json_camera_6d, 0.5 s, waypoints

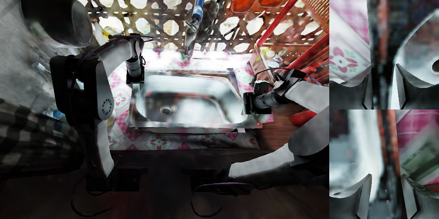R 422 16 584, 8 14 99, 100 -1 -8, 50. L -149 -120 623, -12 27 96, 99 0 12, 33. Camera 558, 1 -43 -90
{"right": {"position": [0.422, 0.016, 0.584], "rotation": [0.005, -0.991, 0.135, 0.996, -0.007, -0.084], "gripper": 0.050}, "left": {"position": [-0.149, -0.120, 0.623], "rotation": [-0.036, -0.962, 0.269, 0.993, -0.003, 0.121], "gripper": 0.033}}

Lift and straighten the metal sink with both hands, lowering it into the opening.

{"right": {"position": [0.417, -0.002, 0.537], "rotation": [0.005, -0.999, 0.055, 0.994, -0.001, -0.111], "gripper": 0.007}, "left": {"position": [-0.156, -0.139, 0.587], "rotation": [-0.005, -0.983, 0.183, 0.994, 0.016, 0.112], "gripper": 0.000}}
